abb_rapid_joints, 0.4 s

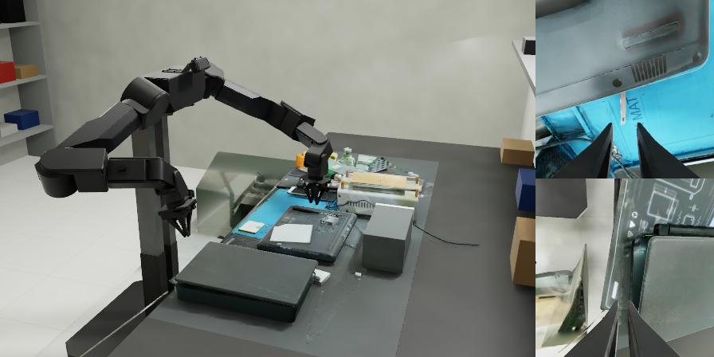R joints 28 64 -11 -125 -20 61 52, 213 -362 117, 28 2 -96, 96 6 29, 9. L joints 58 -29 -74 66 34 -69 -57, 457 182 42, -2 0 -100, -95 31 1, 23. Camera 939 -1669 826, -32 88 -34, 94 34 0
T_ROB_R: MoveAbsJ [28.0,63.8,-11.1,-124.8,-19.7,61.2,52.5], vmax, fine, tool0;
T_ROB_R: g_MoveTo 8.6;
T_ROB_L: MoveAbsJ [57.9,-29.1,-74.2,66.2,34.4,-69.1,-57.2], vmax, fine, tool0;
T_ROB_L: g_MoveTo 23.3;

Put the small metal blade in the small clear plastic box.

T_ROB_L: MoveAbsJ [55.9,-27.5,-74.0,63.5,28.1,-68.4,-52.2], vmax, fine, tool0;
T_ROB_L: g_MoveTo 23.0;
